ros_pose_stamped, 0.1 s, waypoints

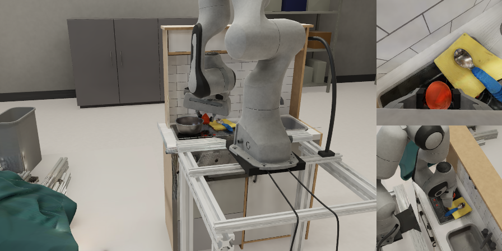R 395 66 43, 19 0 -98, -53 -84 -10, 38. Camera -901 416 499, 92 -19 -34, -21 -98 0
pose: {position: {x: 0.3953, y: 0.0662, z: 0.0427}, orientation: {x: -0.955, y: 0.281, z: -0.094, w: 0.026}}
gripper: {position: 0.0383}

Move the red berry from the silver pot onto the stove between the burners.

pose: {position: {x: 0.3990, y: 0.0656, z: 0.0339}, orientation: {x: -0.950, y: 0.296, z: -0.094, w: 0.032}}
gripper: {position: 0.0344}
